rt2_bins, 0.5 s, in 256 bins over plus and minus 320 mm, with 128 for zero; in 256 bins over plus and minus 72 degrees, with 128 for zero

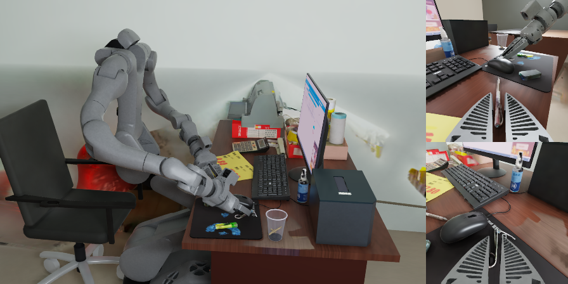R 505 -339 22, 48 59 -64, 77 -64 -1, 22. L 390 -114 20, 52 -74 -43, -82 -58 0, 24. Camera 548 -1760 810, -11 93 -34, 99 11 0

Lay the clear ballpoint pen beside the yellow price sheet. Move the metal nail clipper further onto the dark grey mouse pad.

0 120 118 159 128 128 128 204 119 140 157 128 128 128 200
